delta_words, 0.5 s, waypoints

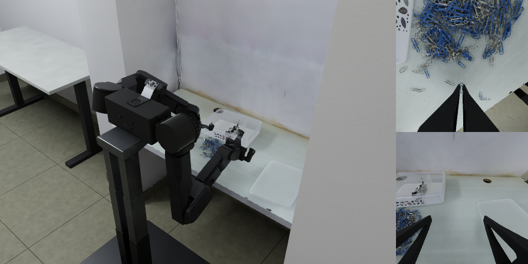R 228 1094 1461, 61 36 71, 76 -1 -65, 99. L -18 1166 1627, 4 100 0, -14 1 -99, 6. Camera 1214, 0 56 83, 100 0 0

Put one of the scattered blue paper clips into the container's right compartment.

R close 1 L right 86 up 62 away 9 tipnear 2 ccw 20 tipright 10 close 2
